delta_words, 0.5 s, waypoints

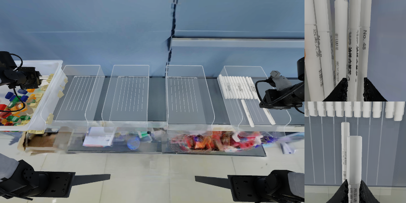R 459 469 242, -1 98 19, 100 2 -3, 12. L -614 520 440, -25 74 62, -1 -64 77, 20. Camera 560, -1 87 49, 100 1 0

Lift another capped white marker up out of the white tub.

R right 4 down 68 away 15 tipaway 3 tipright 1 close 12 L left 5 down 6 away 12 tipaway 1 cw 1 tipleft 1 close 1
